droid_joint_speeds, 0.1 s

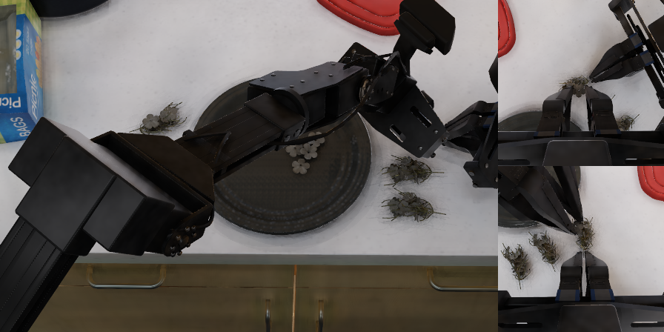R joints -4 55 4 83 43 -138, 502 -195 18, 35 65 -67, 88 -47 0, 3. L joints -39 64 -35 -20 24 30, 510 -154 54, 36 -49 -79, -79 -61 2, 18. Camera -1 -1 852, 48 5 -88, 3 -100 -4

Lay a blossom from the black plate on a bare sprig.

[0.00, 0.00, 0.00, 0.00, 0.00, 0.00, 1.00, -0.05, 0.13, -0.17, 0.17, -0.02, -0.22, 0.83]
